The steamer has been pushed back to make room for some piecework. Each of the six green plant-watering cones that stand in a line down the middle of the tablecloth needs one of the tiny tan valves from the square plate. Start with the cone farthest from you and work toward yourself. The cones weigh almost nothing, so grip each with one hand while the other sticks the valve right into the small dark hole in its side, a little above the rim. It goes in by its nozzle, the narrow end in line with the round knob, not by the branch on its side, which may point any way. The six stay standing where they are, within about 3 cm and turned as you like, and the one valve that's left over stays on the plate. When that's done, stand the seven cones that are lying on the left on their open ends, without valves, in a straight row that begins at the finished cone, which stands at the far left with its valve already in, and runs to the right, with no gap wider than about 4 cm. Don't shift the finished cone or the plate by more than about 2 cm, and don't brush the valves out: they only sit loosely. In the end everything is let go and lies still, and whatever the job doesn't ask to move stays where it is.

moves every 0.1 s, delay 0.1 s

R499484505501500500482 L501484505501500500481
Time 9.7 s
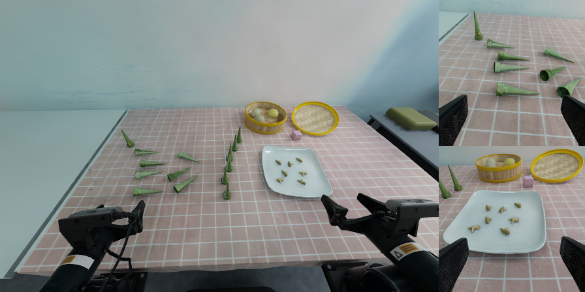C547 R585597296495539592600502505099 L433599293495540592600497507100

R497468510501499500482 L501468510501500500481
R496453517503499500471 L502453517503501500472
R495445522504499500479 L502445523504500499480
R494444530504499500467 L502443530504500499468
R493443535504499500476 L502443536504500499476
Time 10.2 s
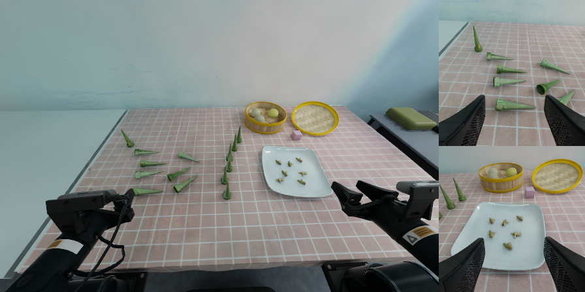C547 R583584301494540592600502506057 L433586298495540591600498506056

R495467539500497495487 L506462538498504498489
R498491541495496490500 L509482537491507497500
R500503531495496490500 L509495526490507497500
R503512528496496487500 L515501524490511497500
R504518528497495485500 L522504525488515496500
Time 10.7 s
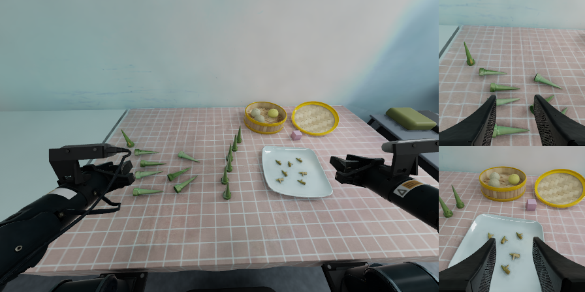C547 R582577315494546589599494510038 L435576311501548588600497500039

R503514523499496487500 L520503520491513497500
R504517523499495488495 L523504520491512497500
R504524525498494486495 L525506522490513498500
R504524523497494487500 L524505520491512498500
R504523523498493490500 L528506522491514498500
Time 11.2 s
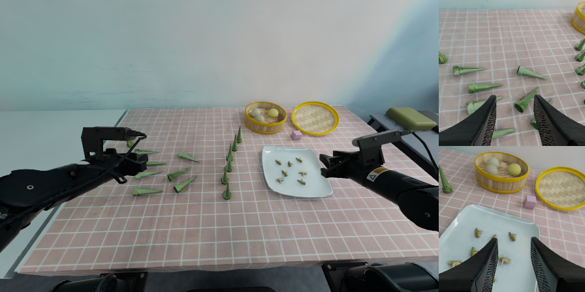C547 R583586325497551586596479516034 L443579320517560578598494483039

R504523524497492492500 L532508525491515498500
R502519521498493495500 L529507522492514498500
R500518520498492498495 L530507523492514498500
R500516522498491500495 L533507525492515498500
R500516523498491501500 L534507526493515498500
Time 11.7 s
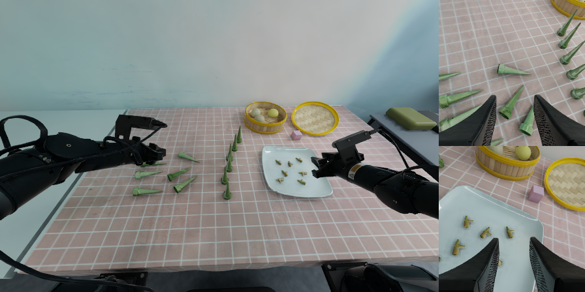C547 R585598333495558581592471526031 L454583329531570565593490466039

R499517522498491503500 L535508526494514498500
R499517521497490504500 L536509526494514498500
R500518521497490506500 L537509528495515498500
R499511515498492504500 L528506519496511498500
R499511514498492505495 L528506519497511497500
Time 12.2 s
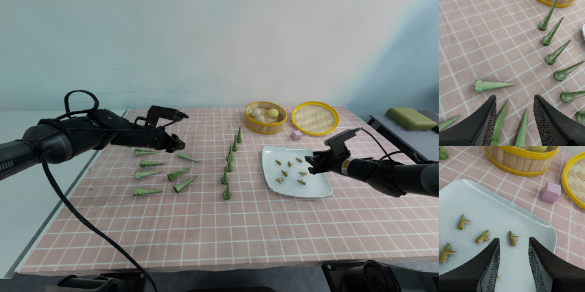C547 R585606341482562577590478538030 L466588340543575551585486449039

R499513515497491506495 L531507522497511497500
R500516516496490508500 L536508526497513497500
R499511511497492506500 L528506518498510497500
R498511507497492506500 L528506518499510497495
R498512505496492506500 L532506520499511497495
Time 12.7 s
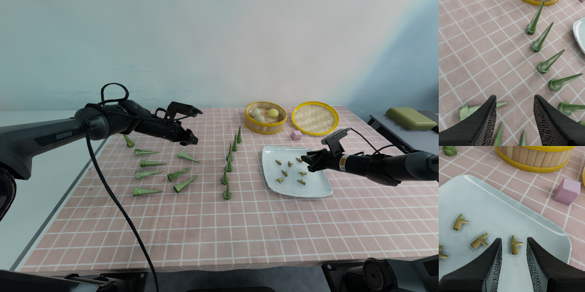C547 R585612346469564571586488549025 L476592350550575543577484439038

R499514505495491507500 L537507525500513497500
R499510503497493505500 L529505517499510497500
R499504501499495503500 L529506517500510497500
L531507520501511496500
L536508525502512496500
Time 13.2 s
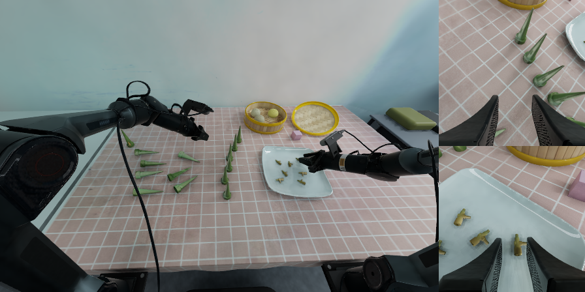C547 R585617347459565564583496556025 L486595359557574536568483428035

L529505517501509496500
L529505517502509496500
L532505520503511496500
L537506524504512496500
L529504515503509496500
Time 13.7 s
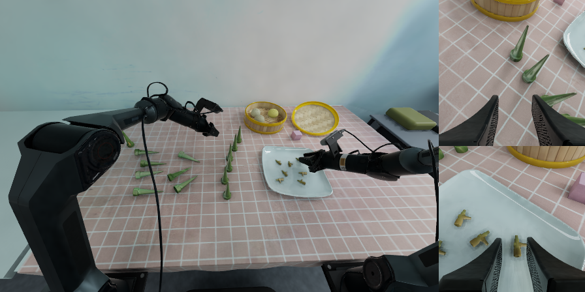C547 R585616347459564564582496557025 L497600369563571531557484419035

L529505514504509496500
L529504516505510495500
L530504518505510495500
L528504514504509495500
L521501507502506496500
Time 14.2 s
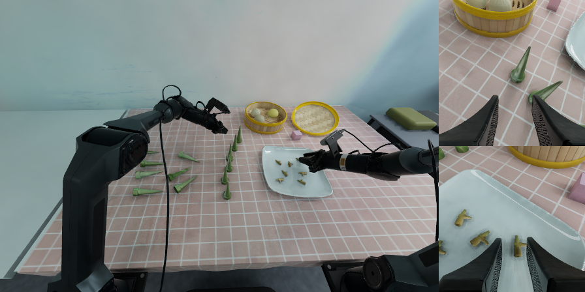C547 R585616347458564564582496557025 L507604378569567528546489412035

L518501504502506497500
L517501503503507497500
L517501503503507496500
L516501501502506496500
L516500500501506496500
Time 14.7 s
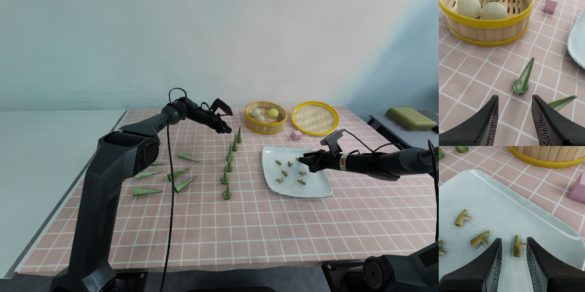C547 R585616347458564564582496557025 L511606382572564526540492409035

L515499500501506497500
L515499500502506497500
L514499499502505497500
L512499498501504497500
L510497497500503497500
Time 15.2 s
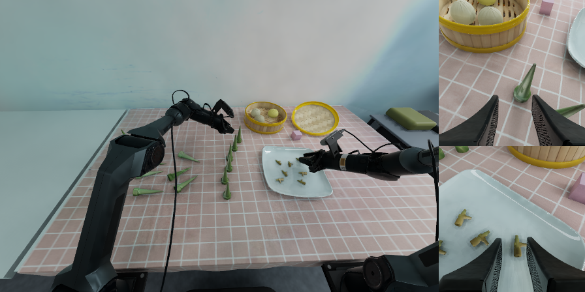C547 R585616347458564564582496557025 L514607383574562524535494406035

L508496496499502498500
L507496496
L507496496
L507497496
L506497497
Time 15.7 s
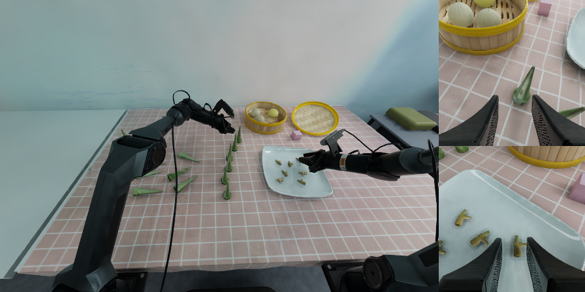C547 R585616347458564564582496557025 L515607383575562523533494406035

L504498498
L502499499
hold
hold
hold
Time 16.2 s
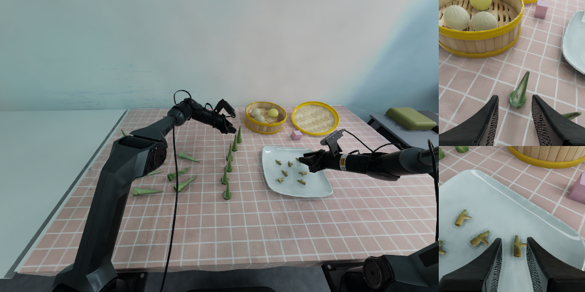C547 R585616347458564564582496557025 L517607382576561522533493406035

hold
R501506502498500501500 L507503500502501499492
R502510503497500502500 L513505500504503498492
R502511502496499502500 L516506500505503499500
R501510501497499501500 L515505500505503499500
R500508501 L512502503505502499500
R500507501498500501500 L509501504505501499500
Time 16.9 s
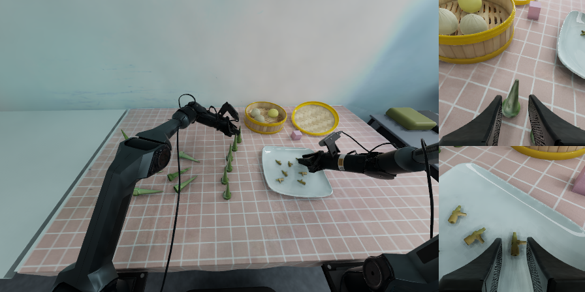C547 R586620348457566562582500558025 L522609381578559520528494404028

R500505501 L508500504505501500500
R500504501 L506500504504500500500
R500504500 L506500505503500500500
R500504500 L506499505
R500503501 L505499505
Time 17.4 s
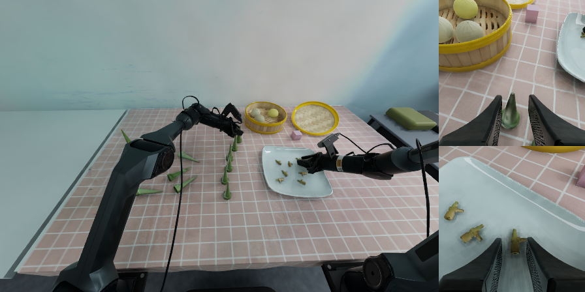C547 R586622348456567560582502558025 L525609381579557520527497404028

L502500503
L500501503
L498502503
L498501502
L498501502
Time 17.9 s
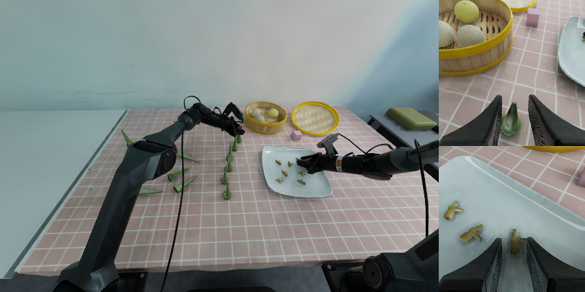C547 R585623348456567560581501558025 L527609382580557521527497404028

L498501502
L498501502
L499500502
L499500501
hold
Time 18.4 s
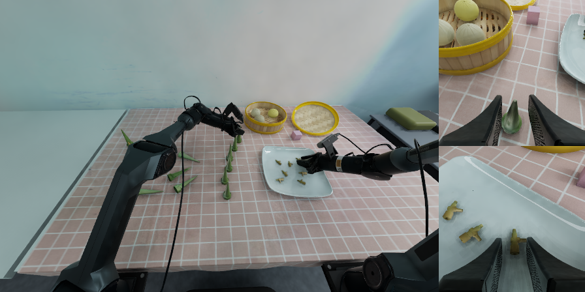C547 R585623348456566561581501558025 L526609382579557521527498404028

hold
hold
hold
hold
hold
hold
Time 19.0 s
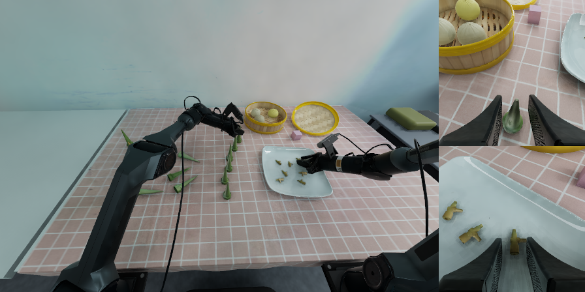C547 R585623348456566561582501558025 L526610382579558521527498404028

hold
L500498501
L500498501
R500500500500500500475 L500498501500500500472
R500500500500500500475 L500498501501500500472
R500500499500499500489 L500498500500500500488
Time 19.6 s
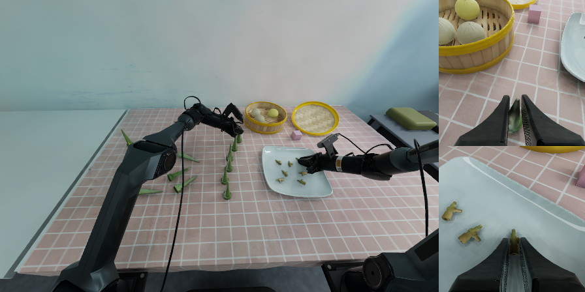C547 R586623349456566561582501557009 L526610382579558521527498404011

R500500499500499499494 L500499500500500500491
R492487503502498499494 L500500500500500500491
R484475506505496498494 L500501500500500500491
R481467508507496498494
R473470512506494498494
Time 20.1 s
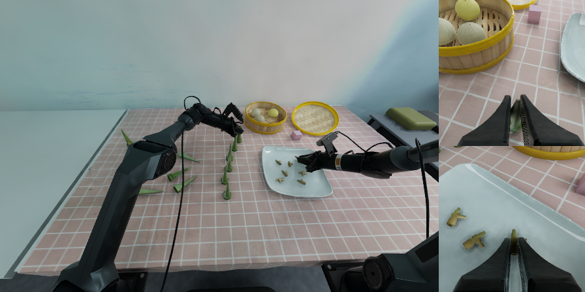C547 R583619349456565562581499558007 L526610382579558521527498404009

R467476516505493499494
R464480518504492500494
R462484518503492500494
R461487518502492501494
R461492518501492501494
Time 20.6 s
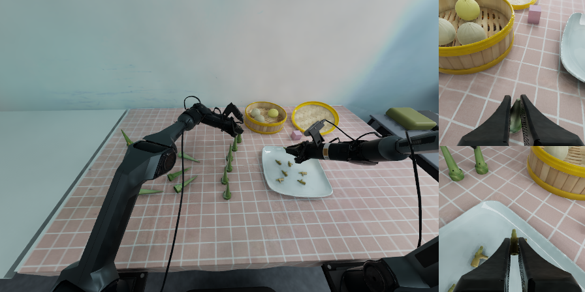C547 R569612356450562560574496567007 L526610382579558521527498404009

R461496518500492501494
R461499518500493501494
R461499518500494501494
R460501518500494501494
R461502519499495502494
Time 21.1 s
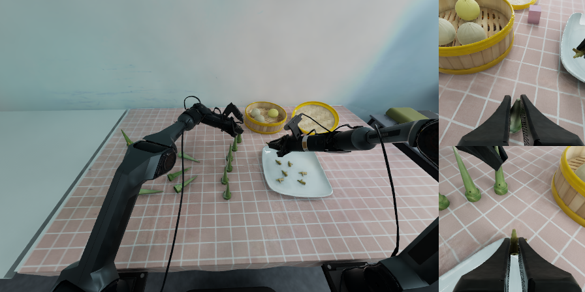C547 R552612363442561554567497574007 L526610382579558521527498404009

R464503517499495502494
R476502512500497501494
R481502510500498500494
R483503510500498500494
R484502511
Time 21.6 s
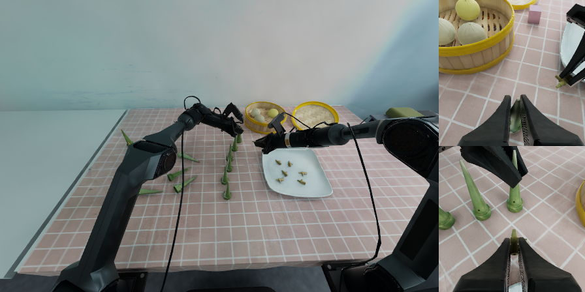C547 R540615368438560550562500578007 L526610382579558521527498404009

R486502510500498501494
R489500507
R492500506
R493500505
R492500506
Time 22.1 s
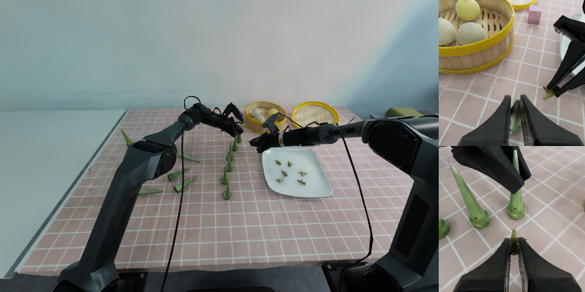C547 R536617370437561548562501579007 L526610382579558521527498404009

R492500507
R493500507501499500494
R494499507
R496497505
R498496503
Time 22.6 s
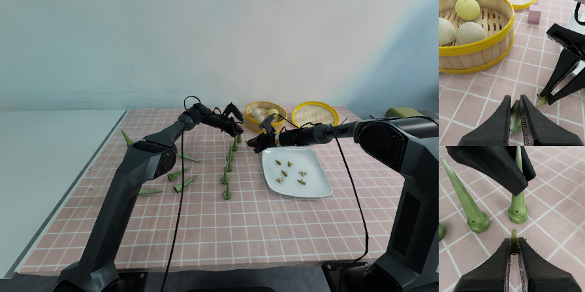C547 R533619372436561547560501580007 L526610382579558521527498404009

R499496502
R499496503
R499495503
R499496502
R499498501
hold
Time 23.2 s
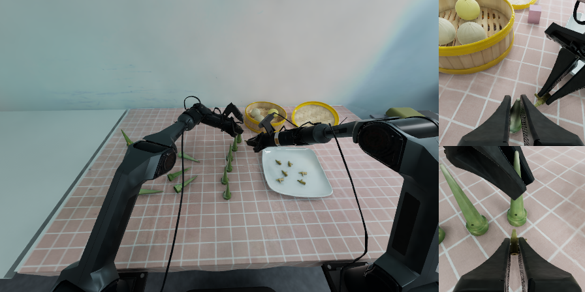C547 R533619373436560548561501580007 L526610382579558521527498404009

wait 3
R496500503
R493501505
R492502506
R493504505
R494505504
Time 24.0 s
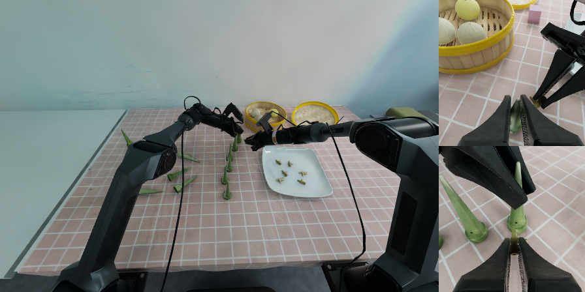C547 R530618374436560548560500580007 L526610382579558521527498404009

R495505504
R495504505
R496503504
R497503503
R499503502
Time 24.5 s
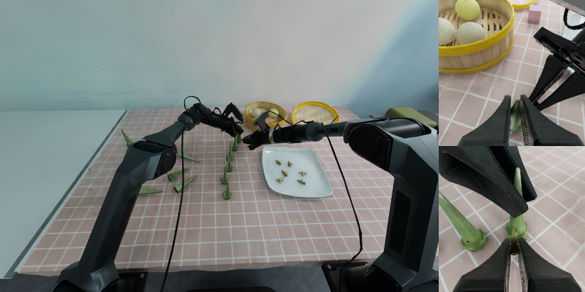C547 R528619376436560548560500580007 L526610382579558521527498404009

R500503501
R500503500
R500503500
R500503500
hold
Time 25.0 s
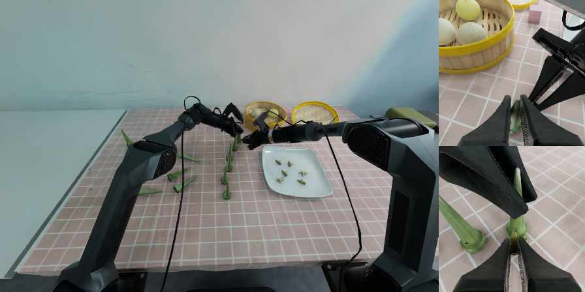C547 R528619377436560548560500580007 L526610382579558522527499404009

hold
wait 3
R500500501
R500500502
hold
R501500502
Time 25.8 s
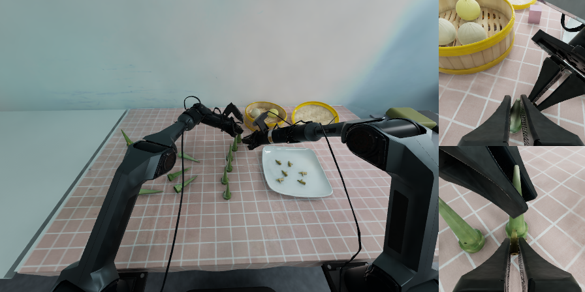C547 R528619377436560548560501580007 L526610382579558522527499404009

hold
R501500502
hold
R502500502
R502500502
